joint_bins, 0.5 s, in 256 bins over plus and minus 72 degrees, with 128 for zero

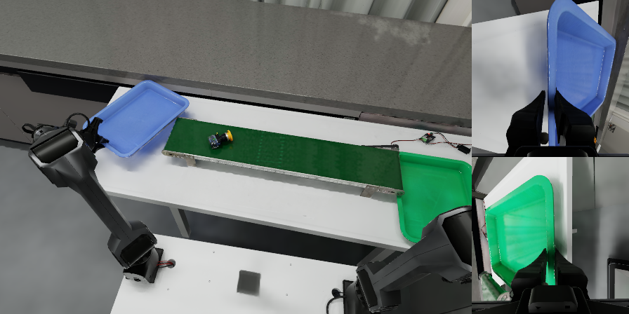R joints -73 92 -25 92 25 -60, 172 -529 24, 52 -29 -80, -83 4 -55, 10. L joints 54 116 -74 -50 52 21, 336 540 68, 57 -20 -79, 71 -36 60, 11. Camera -197 -5 866, 56 10 -82, 17 -99 -1

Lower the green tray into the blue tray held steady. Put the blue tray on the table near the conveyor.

128 128 128 128 128 128 0 119 97 159 126 134 145 0
